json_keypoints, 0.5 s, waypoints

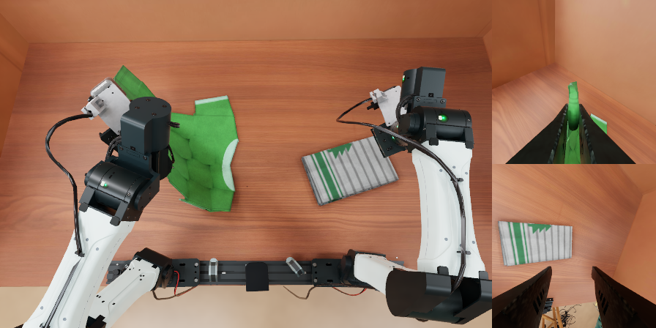R 299 -322 240, 34 -28 -90, 29 -88 38, 58. L 310 255 367, 79 49 -35, 57 -80 17, 12. Camera 12 12 890, 32 1 -95, 0 -100 -1
{"right": {"points": [258.5, -287.9, 347.6, 287.6, -287.4, 224.9, 309.8, -355.7, 254.5]}, "left": {"points": [214.3, 195.4, 409.6, 318.6, 242.2, 369.8, 300.5, 267.4, 364.5]}}

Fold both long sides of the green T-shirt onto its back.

{"right": {"points": [258.6, -287.9, 347.4, 287.6, -287.0, 224.5, 310.1, -356.2, 254.5]}, "left": {"points": [218.8, 235.4, 361.5, 305.0, 302.0, 310.0, 290.7, 315.8, 307.9]}}
